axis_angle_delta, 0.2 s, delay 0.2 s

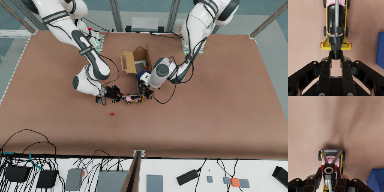R 568 -145 99, -5 53 -85, -99 -12 -1, 32. L 545 43 103, 2 -23 -97, -99 -14 1, 20. Camera 839 28 932, -32 0 -95, -2 100 1

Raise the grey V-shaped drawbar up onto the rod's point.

right position: -0.2 -0.1 0.1; rotation: -0.61 0.77 0.19 0.2; gripper: 0.0
left position: -0.1 -0.1 0.0; rotation: 0.26 -0.08 -0.96 0.6; gripper: 0.0
